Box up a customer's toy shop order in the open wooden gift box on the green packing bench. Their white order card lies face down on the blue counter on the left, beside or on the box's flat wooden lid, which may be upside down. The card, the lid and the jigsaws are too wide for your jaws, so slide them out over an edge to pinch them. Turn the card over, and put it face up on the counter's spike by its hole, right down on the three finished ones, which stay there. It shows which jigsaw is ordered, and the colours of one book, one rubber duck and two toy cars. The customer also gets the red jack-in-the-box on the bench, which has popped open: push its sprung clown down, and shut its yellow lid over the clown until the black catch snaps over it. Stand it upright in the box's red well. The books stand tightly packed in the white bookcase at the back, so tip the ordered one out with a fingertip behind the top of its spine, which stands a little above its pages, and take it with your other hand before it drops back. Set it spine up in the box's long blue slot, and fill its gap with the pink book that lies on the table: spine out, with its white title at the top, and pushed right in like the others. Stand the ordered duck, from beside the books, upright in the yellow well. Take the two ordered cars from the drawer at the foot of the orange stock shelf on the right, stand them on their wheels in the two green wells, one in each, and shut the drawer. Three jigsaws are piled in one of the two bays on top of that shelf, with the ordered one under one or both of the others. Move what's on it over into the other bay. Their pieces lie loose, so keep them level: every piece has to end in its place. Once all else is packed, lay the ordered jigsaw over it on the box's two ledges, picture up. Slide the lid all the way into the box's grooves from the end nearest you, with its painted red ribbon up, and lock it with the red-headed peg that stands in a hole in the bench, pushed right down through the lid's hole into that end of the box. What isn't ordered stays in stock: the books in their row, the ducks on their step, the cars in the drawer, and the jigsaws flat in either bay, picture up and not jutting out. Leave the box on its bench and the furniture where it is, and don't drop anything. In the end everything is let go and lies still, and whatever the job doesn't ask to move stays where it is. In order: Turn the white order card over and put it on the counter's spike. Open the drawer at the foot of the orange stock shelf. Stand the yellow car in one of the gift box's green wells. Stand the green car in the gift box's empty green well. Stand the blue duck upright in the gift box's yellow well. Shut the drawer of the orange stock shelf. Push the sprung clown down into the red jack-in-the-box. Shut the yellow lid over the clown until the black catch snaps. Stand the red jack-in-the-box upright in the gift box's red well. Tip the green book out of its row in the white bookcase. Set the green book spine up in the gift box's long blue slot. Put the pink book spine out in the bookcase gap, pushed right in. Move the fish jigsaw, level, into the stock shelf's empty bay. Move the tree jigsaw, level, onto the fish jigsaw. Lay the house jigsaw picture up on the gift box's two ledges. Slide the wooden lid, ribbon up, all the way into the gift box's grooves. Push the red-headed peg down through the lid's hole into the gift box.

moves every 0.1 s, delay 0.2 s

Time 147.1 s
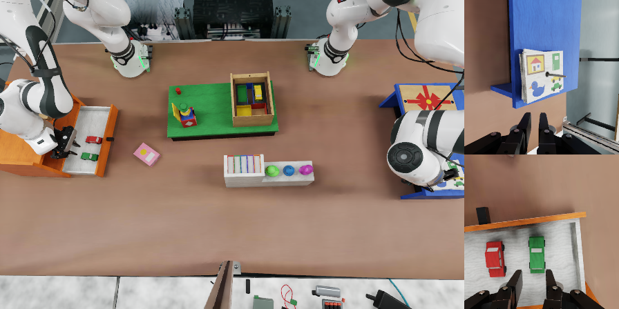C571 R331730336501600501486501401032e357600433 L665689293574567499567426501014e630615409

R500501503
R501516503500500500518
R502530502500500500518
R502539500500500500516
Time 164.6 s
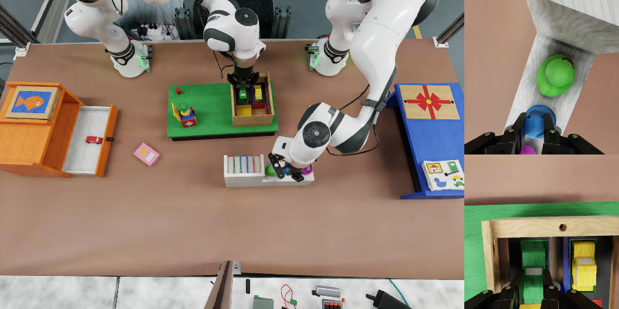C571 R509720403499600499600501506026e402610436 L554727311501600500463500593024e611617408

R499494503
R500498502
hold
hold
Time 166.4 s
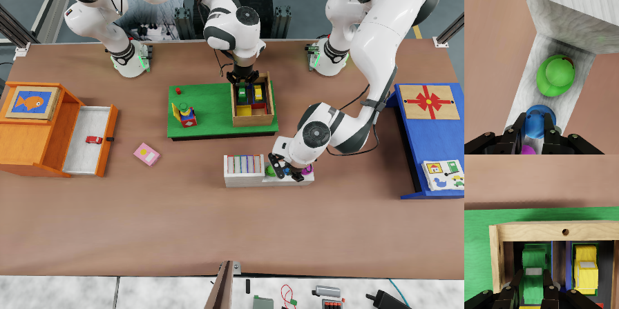C571 R509721404497600502600502506026e402610436 L554727311501600500463500593024e611617408

R502508497
R502507497
R502507497497500498490
R502507497
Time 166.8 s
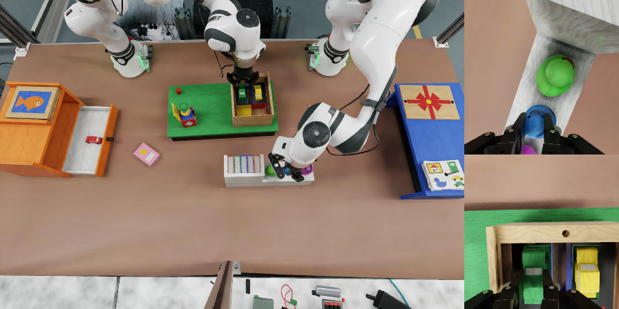C571 R509721404497600503600502506026e402611436 L554727311501600500463500593024e611617408

R500507497
R499505497
R499502497
R500500497
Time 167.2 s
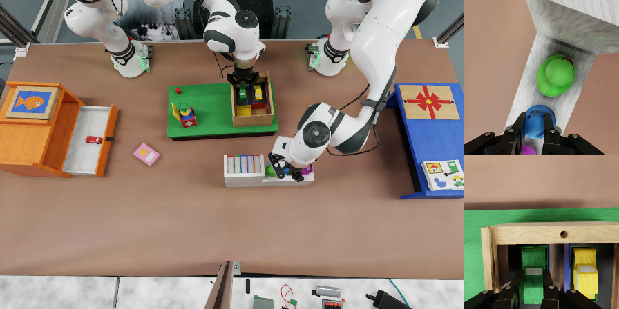C571 R509723404499600502600501506026e402611436 L554727311501600500463500593024e611617408

hold
hold
hold
hold
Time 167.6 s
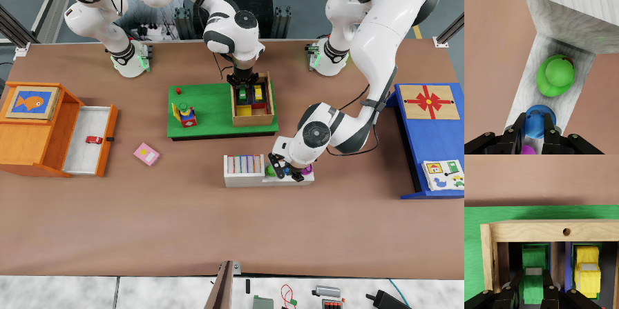C571 R509723403499600500600501507026e402611436 L554727311501600500463500593024e611617408

R500502501
R500505500
R500508500
R500510500
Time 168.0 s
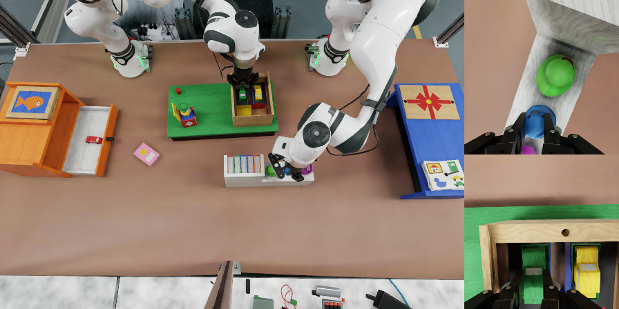C571 R509724404499600500600501506026e402611436 L554727311501600500463500593024e611617408

R500509500
R501507500
R501505500
R501503500
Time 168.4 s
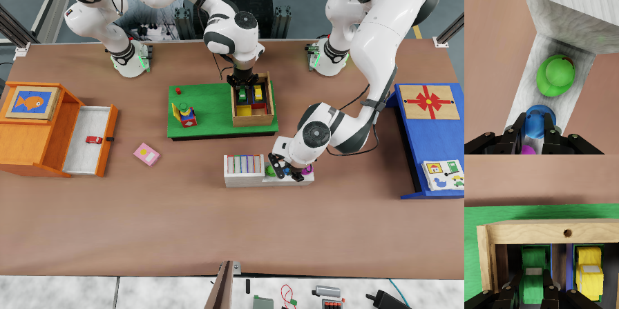C571 R509725404499600499600501506026e403611436 L554727311501600500463500593024e611617408

R501503500
R501503501
R501502500
R501502500
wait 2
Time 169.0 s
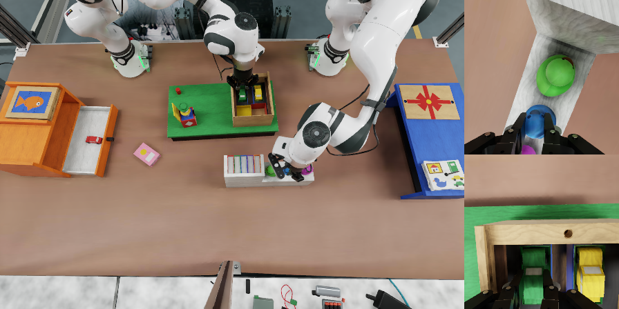C571 R509726404499600500600501506026e403611435 L554727311501600500463500593024e611617408

hold
R501499500501500500514
R501499500501500500506
R501499500501500500506
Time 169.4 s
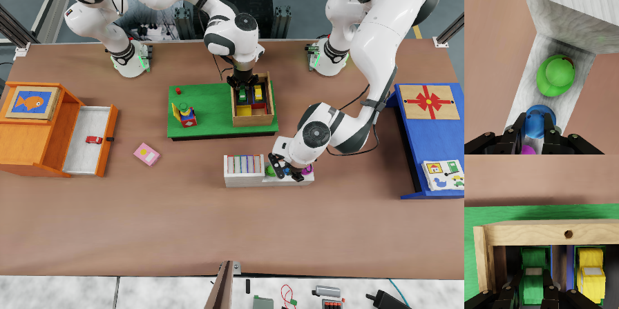C571 R509726404499600500600501506026e403611435 L554727311501600500463500593024e611617408

hold
hold
hold
hold
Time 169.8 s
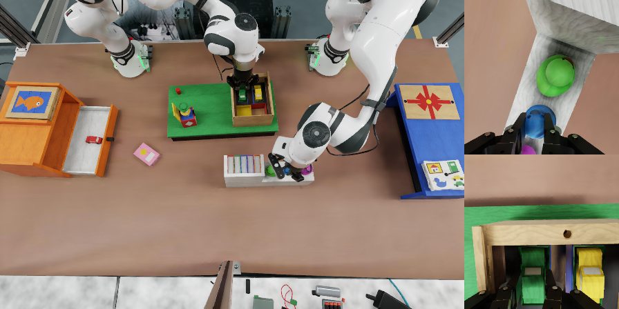C571 R509726404499600500600501506031e403611435 L554727311501600500463501593024e611617408

hold
hold
hold
hold
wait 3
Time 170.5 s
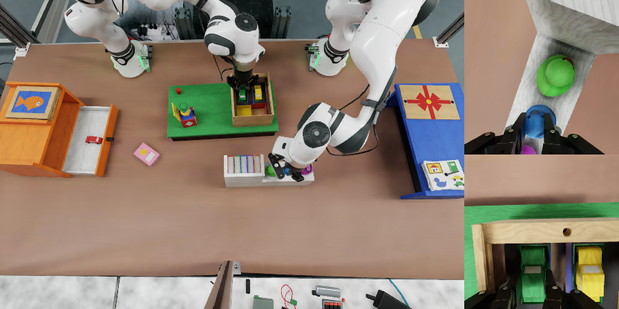C571 R509726403499600500600501506031e403612435 L554727311501600500463501593024e611617408

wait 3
R501472501 L502486500
R502444501 L503471501
R490424496500503500500 L504451508
R475414492498507500500 L505435516
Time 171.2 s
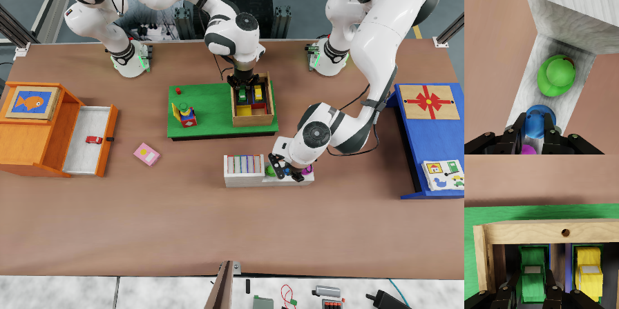C571 R510723404499600501600501506031e402610436 L554725311502600500463501593024e611616409

R446433484497513501500 L506421533
R423457480496518502500 L506414548
R407479476495522503500 L495424566501504502490
R397492475495525503500 L486438580501507502490
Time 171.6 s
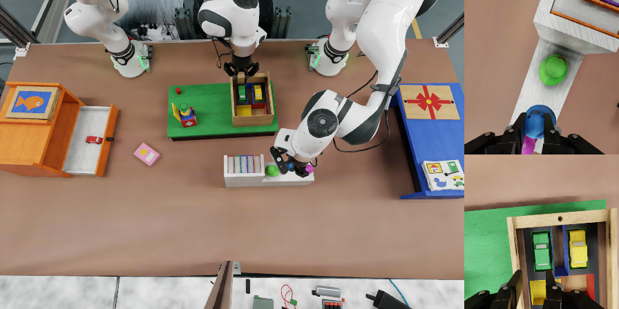C571 R503700399498600502600502496031e394604442 L554706314503600499462502593024e612610416

R394495476494527503500 L471466588501510501490
R396494476494528502500 L461487591501512501490
R399492477493528501500 L454502590501513501490
R401491477493528501500 L450508587501513501490
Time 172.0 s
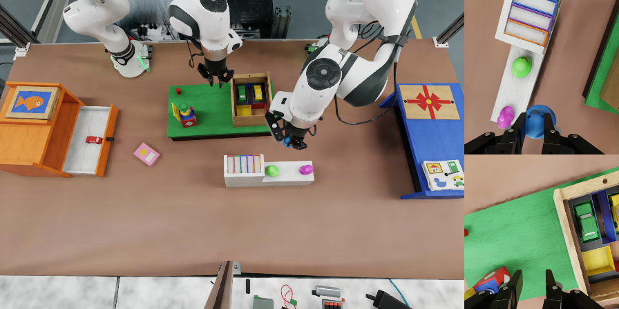C571 R475698390493600501596507473031e382597452 L544689335502600499469501595024e611601431

R402491477493529500500 L449508583500513501490
R403492478493529500500 L449507581499512502490
R404498478493530500500 L452510576499511502490
R405504479493530500500 L455514572499510502490
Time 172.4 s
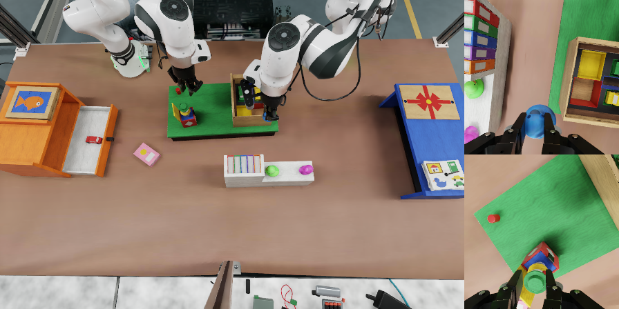C571 R447696381489599500586509449031e373594463 L526690360503600500485500599024e609598441

R408515479493531501500 L470528553500506502490
R411524477492532501500 L483540535500503502490
R416536476492532502500 L496549516
R418544474492532503500 L501554505
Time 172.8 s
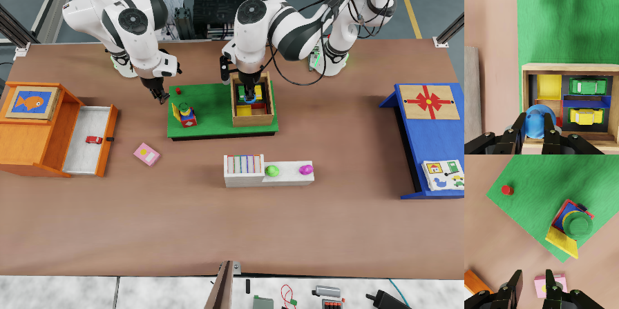C571 R424698374488599501569509429031e368593469 L513694377503600500494500600024e606597444

R424553475492531504500 L502556501
R430560474492531505500 L501556500
R435566474493530505500 L501540501
R439569473494530504500 L501524501
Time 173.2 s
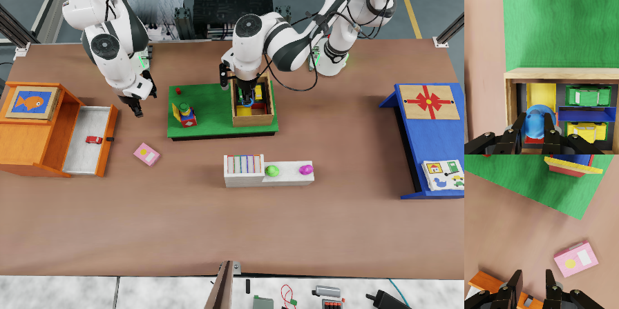C571 R400711367485599501543507410031e367593466 L512708379502600500494500600024e605599441

R440572474495529504500 L502510500
R441573474495528503500 L504502500
R447577481496521503500 L504500499
R452580486497515502500 L504500499
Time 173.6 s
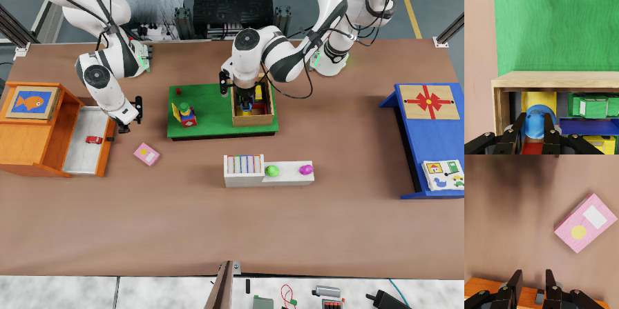C571 R381730360481598502513504401031e368595452 L511716380502600502494498600024e603601436

R470557491497509501500 L505500500
R485533493497505501500 L506500501
R495511493497502501500 L506499502
R499497493496500502500 L505499501
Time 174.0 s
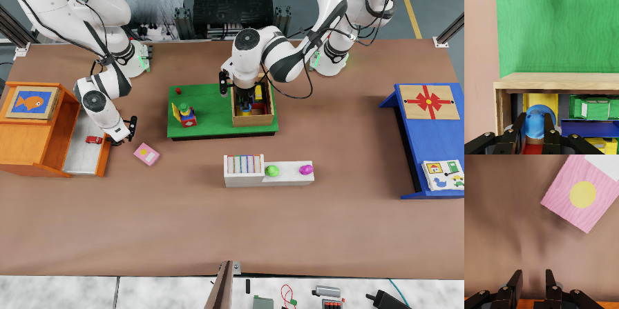C571 R367754357481598505497505400031e365600433 L511717379501600501494499600024e603601437

R499493495496500502500 L503498501
R499494498496500502500
R499495500497500501500
R499495501
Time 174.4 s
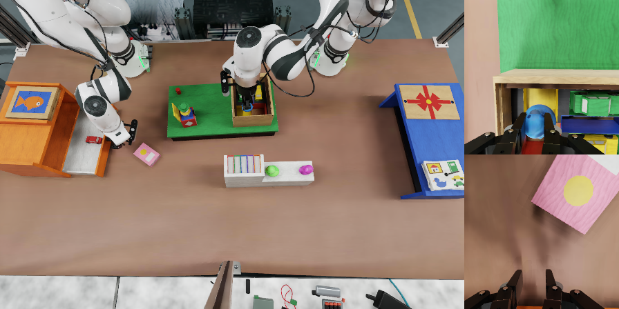C571 R367754355480598504496503400031e365602430 L512716379502600499494501600024e604600439

R498496503 L498502500
R498497504 L498502500
R499498505 L498502500
R500499505 L498502501
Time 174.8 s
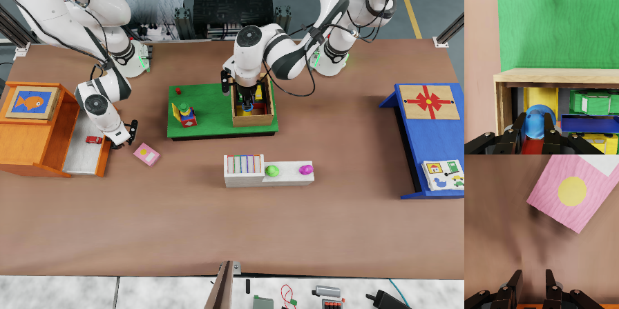C571 R367753354480598502496501400031e365601430 L512716379502600499494501600024e604600439

R500500503 L498501501
L498501501
L498501501
L498501501
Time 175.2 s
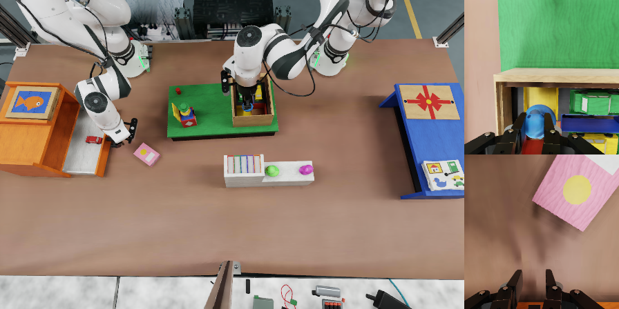C571 R367753356480598502496501400031e365601431 L512716379502600499494501600024e604600439

L498501501
L498501500
L498501500
hold
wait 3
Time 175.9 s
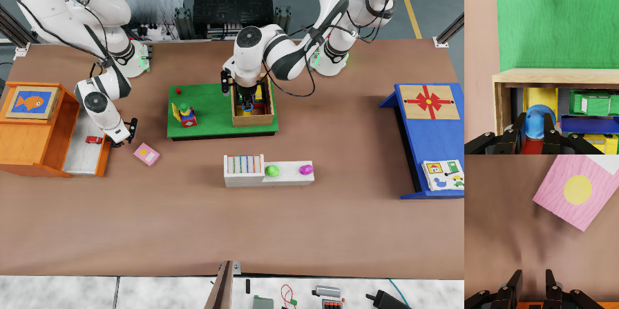C571 R367753356480598502496501400031e365601432 L512717380502600499494501600024e604600439

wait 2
R496501499500500500469 L492509500
R491501499500500500469 L486520500
R484501499500500500471 L487519500
R478501500500499500487 L491515498
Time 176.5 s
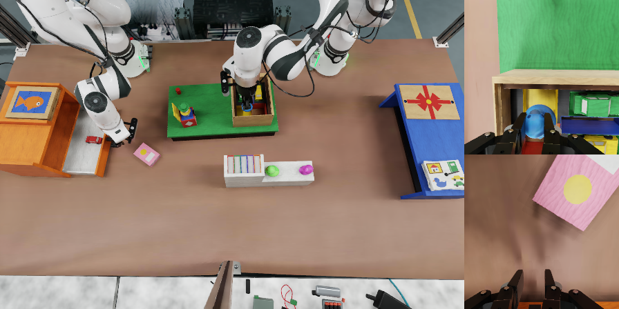C571 R366753356480598502496501400013e365601432 L511718380501600500493500600024e603601437

R469501501 L496508495
R462501503 L499502493
R455501505 L501499493497501499490
R451501506 L501499496
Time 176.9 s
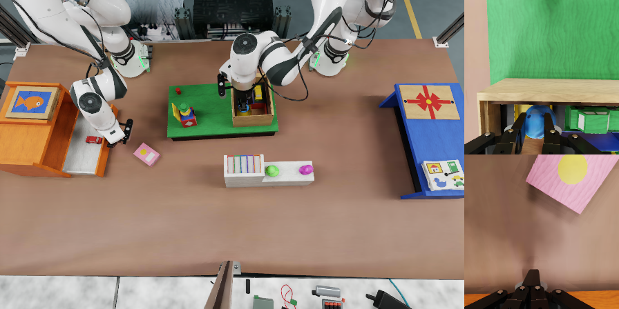C571 R359753355479598501494500400000e363601432 L508722381500600502493498600024e602602434

R460500506 L501500498
R459500506
R457499506
R465499506
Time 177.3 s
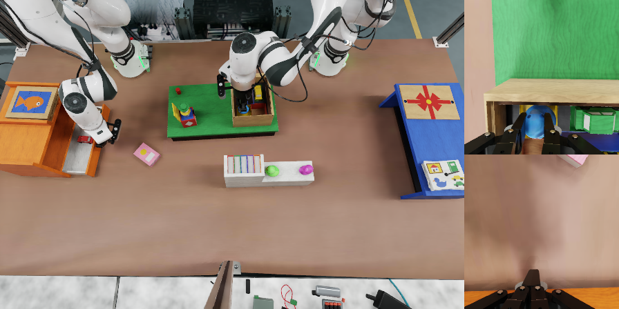C571 R349753355480598501494500400000e361601432 L508721380501600500494500600024e601602434

R462500506
R463500505
R464500505
R473501505
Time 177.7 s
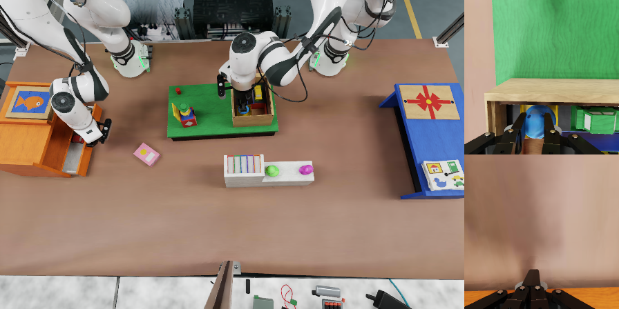C571 R338753356480598501494500400000e358601432 L508721380501600500494500600024e601602434

R476501504
R479502504
R479502503
R480502503
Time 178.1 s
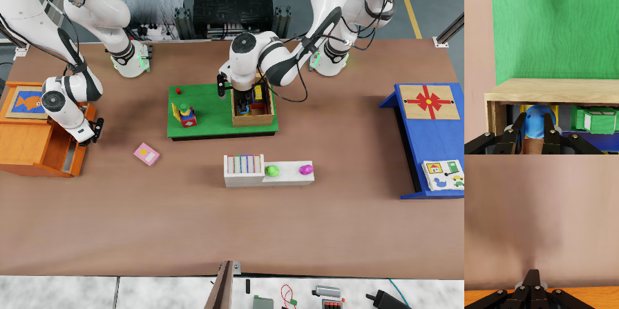C571 R331753356480598501494500400000e356601432 L508721380501600500494500600024e601602434

R481502503
R482503502
R483503502
R483503502
